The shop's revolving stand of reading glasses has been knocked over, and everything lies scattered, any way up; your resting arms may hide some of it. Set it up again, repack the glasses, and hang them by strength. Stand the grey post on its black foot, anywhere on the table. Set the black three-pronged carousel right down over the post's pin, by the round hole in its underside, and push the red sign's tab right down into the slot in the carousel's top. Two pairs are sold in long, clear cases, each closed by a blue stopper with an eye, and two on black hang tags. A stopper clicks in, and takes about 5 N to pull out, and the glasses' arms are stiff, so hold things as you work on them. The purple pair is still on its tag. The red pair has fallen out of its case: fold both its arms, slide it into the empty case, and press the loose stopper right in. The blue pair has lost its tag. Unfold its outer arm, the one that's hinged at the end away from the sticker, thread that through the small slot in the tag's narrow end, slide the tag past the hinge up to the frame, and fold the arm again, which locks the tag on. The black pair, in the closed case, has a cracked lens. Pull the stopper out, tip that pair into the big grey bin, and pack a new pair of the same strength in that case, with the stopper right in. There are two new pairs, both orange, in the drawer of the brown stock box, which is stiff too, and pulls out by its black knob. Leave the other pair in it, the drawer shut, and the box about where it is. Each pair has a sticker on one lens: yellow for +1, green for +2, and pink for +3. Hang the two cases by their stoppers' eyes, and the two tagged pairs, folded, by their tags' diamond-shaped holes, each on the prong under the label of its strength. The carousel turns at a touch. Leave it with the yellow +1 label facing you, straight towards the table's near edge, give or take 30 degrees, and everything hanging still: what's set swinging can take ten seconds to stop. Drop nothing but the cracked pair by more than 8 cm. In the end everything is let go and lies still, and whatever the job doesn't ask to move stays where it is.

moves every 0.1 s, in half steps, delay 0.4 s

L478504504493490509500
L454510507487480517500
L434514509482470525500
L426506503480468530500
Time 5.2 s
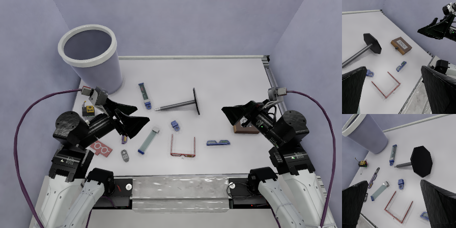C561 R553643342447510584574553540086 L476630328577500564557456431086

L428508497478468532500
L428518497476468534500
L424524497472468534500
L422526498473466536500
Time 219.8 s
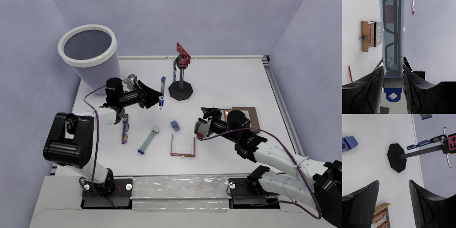C561 R526673350422527557510416554049 L491665367589512544507401513030

R425430485549464511500 L504504474502508496490
R431426487545470513500 L504506478500508498490
R445424494537478513500 L505506484
R452424495533482514500 L503502492
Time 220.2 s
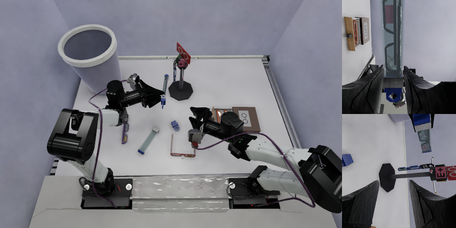C561 R516672348413520546499408539049 L492661366590505543500401510030

R458430497529484514500 L502504498
R458436497525484512500 L500504500
R460446497523484510500 L498504502
R462446495521486511500 L498504502
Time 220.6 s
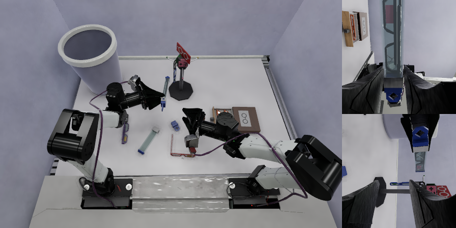C561 R510670347409515538495404528049 L492661364592503540499401510030

R462446495521486511500 L498504502
R462448495521486511500 L498504502
R468450496519490511500 L498504502
R474452498515492511500 L498504502
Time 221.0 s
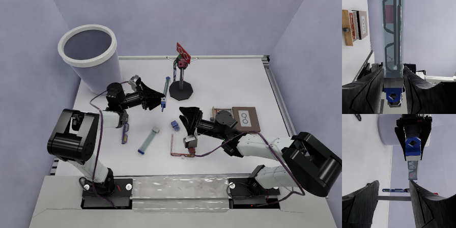C561 R507668346406512533495402520049 L492661363592503539499400510030

R478454498513494511500 L498504502
R480456499511496511500 L498504502
R480458501509498511500
R482458501509498509500 L500504502
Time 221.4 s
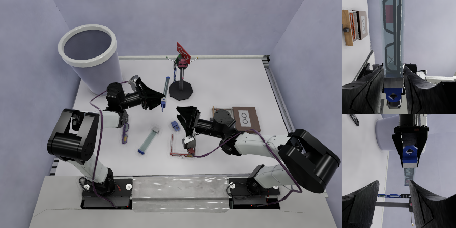C561 R504667346405510529494401515049 L492661363592503539499400510030

R484464503509498509500
R492476505504500506500 L500504502
R498490502
hold
